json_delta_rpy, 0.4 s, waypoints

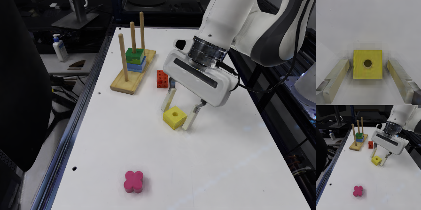R 498 113 18, 33 27 -90, 64 -77 0, 76. Camera 563 449 416, -2 -69 -72, -100 1 3

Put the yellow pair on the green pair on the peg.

{"arm": {"position": {"x": -2.2, "y": -0.2, "z": 0.3}, "rotation": {"roll": -0.1, "pitch": 0.1, "yaw": 0.1}, "grip": 1.00}}
